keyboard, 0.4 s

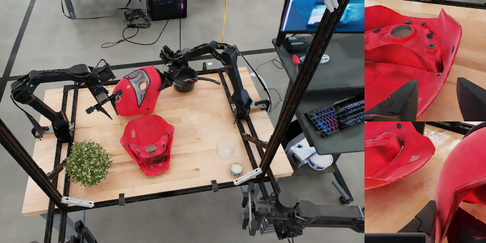R -122 1025 1017, -59 34 -73, -78 1 63, 5. L -310 976 803, 53 60 -59, -82 19 -54, 26. Camera 1172, 0 79 62, 100 0 0

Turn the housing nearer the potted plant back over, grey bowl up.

R> a1 f2 w3 k9 e1 l4 x5 L> d2 f14 s14 i5 e5 l1 x1
